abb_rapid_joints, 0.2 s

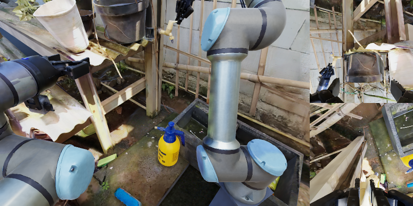R joints 63 -58 33 -66 -69 -117, 711 -414 736, 17 31 -94, -99 2 -17, 17. L joints 50 -126 139 -183 -88 3, 408 149 758, 78 -60 -19, 62 79 5, 88. Camera -86 138 961, 68 -35 -65, -46 -89 0
T_ROB_R: MoveAbsJ [62.7,-58.1,32.7,-65.7,-69.4,-116.6], vmax, fine, tool0;
T_ROB_R: g_MoveTo 17.5;
T_ROB_L: MoveAbsJ [50.3,-125.9,139.1,-182.8,-88.5,2.8], vmax, fine, tool0;
T_ROB_L: g_MoveTo 87.6;

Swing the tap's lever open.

T_ROB_R: MoveAbsJ [62.9,-56.7,29.9,-63.9,-69.9,-119.0], vmax, fine, tool0;
T_ROB_R: g_MoveTo 17.7;
